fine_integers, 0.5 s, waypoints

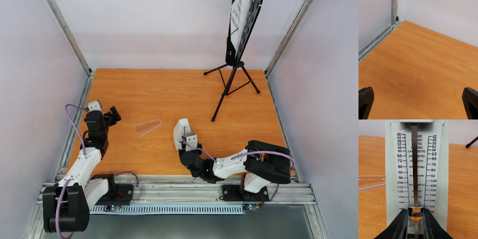R 224 -34 111, 93 25 -27, 26 -97 0, 15. L 330 344 172, 90 20 -38, 29 -93 21, 92. Camera -172 6 942, 51 -1 -86, 0 -100 1
22364,-3354,11113,-23643,-3152,-17980,1457,32991,34430,17166,25380,5767,17489,9225

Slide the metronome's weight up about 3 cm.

22837,-3204,12935,-23652,-3122,-18032,1200,32996,34446,17190,25375,5777,17505,9240
